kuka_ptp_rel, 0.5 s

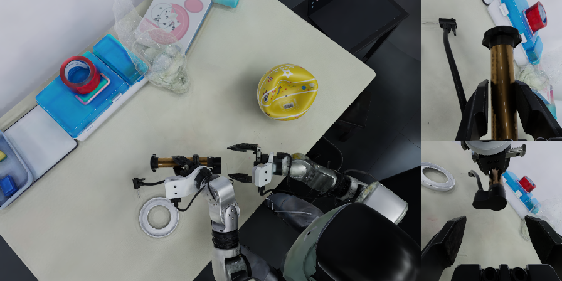R joints -4 -21 17 -31 -23 17 26, 294 -41 146, 79 57 -22, 57 -56 60, 73. L joints -42 12 -29 0 -79 -11 71, 400 66 153, 83 8 -55, 51 -51 70, 26. Camera 189 139 977, 21 -21 -95, -72 -70 -1

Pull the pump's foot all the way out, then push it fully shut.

R: PTP_REL {A1 -7.41, A2 4.80, A3 4.15, A4 6.16, A5 -2.71, A6 2.77, A7 -1.77}
R: GRIP(73.2)
L: GRIP(0.5)
